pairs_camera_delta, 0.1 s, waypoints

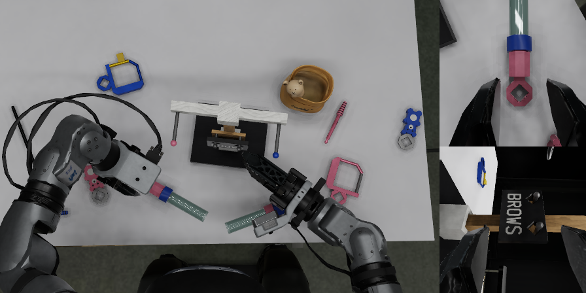R 46 23 926, -80 -59 15, -4 -19 -98, 61. L -132 59 987, 43 42 80, -49 85 -18, 39. Camera 1028, 0 -18 -98

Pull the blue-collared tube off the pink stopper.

R: position x=-1 y=+0 z=+0 rotation rx=+0.7 ry=-0.5 rz=-0.1 grip=+1 | L: position x=+0 y=-1 z=+0 rotation rx=+0.5 ry=+0.2 rz=+0.0 grip=+1
